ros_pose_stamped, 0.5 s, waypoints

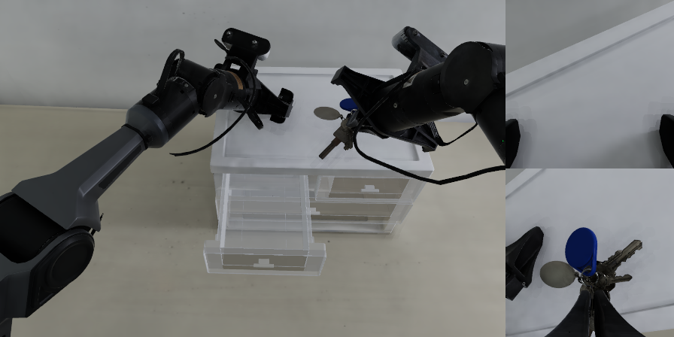R 422 -154 305, 51 32 -80, -25 -83 -50, 2. L 543 -10 243, 68 -37 -63, -48 -88 0, 99. Camera 5 -23 716, 61 3 -79, 6 -100 0
right_pose: {position: {x: 0.4217, y: -0.1538, z: 0.3050}, orientation: {x: -0.928, y: 0.189, z: -0.232, w: 0.220}}
right_gripper: {position: 0.0020}
left_pose: {position: {x: 0.5434, y: -0.0097, z: 0.2428}, orientation: {x: 0.874, y: -0.222, z: 0.418, w: 0.107}}
left_gripper: {position: 0.0986}

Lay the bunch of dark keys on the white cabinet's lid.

right_pose: {position: {x: 0.4540, y: -0.1842, z: 0.2830}, orientation: {x: -0.925, y: 0.216, z: -0.214, w: 0.230}}
right_gripper: {position: 0.0000}
left_pose: {position: {x: 0.5390, y: -0.0053, z: 0.2135}, orientation: {x: 0.889, y: -0.227, z: 0.387, w: 0.097}}
